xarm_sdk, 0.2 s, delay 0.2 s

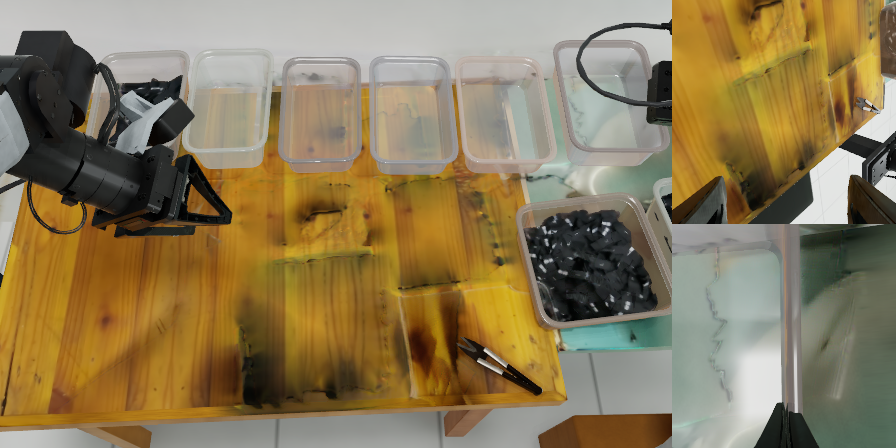R 488 -387 82, 44 6 -90, -4 -99 -9, 2. L 297 156 151, 1 -65 -76, -15 -76 64, 59. Camera 0 4 707, 46 2 -89, 1 -100 -2
right.set_servo_cartesian([487.9, -386.6, 82.3, -174.2, -25.7, -5.1])
right.set_gripper_position(17)
left.set_servo_cartesian([296.7, 155.7, 150.5, 140.1, -6.0, -6.0])
left.set_gripper_position(512)

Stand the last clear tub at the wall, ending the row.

right.set_servo_cartesian([492.1, -388.7, 56.8, -172.5, -25.7, -4.8])
right.set_gripper_position(0)
left.set_servo_cartesian([296.5, 155.4, 150.6, 140.0, -6.0, -6.0])
left.set_gripper_position(516)
